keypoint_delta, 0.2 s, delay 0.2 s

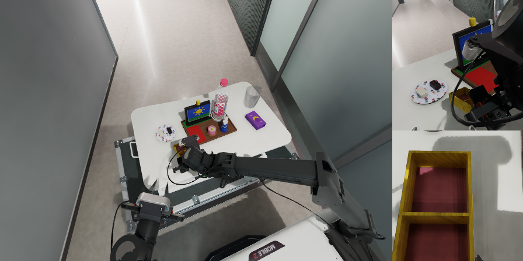R -41 654 304, -46 72 52, 86 22 46, 44. L -105 519 154, 16 10 98, 97 16 -18, 30. Camera 709, 0 83 56, 100 0 0

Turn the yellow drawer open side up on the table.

R461523477556500550481474510 L476496469483522501490535494
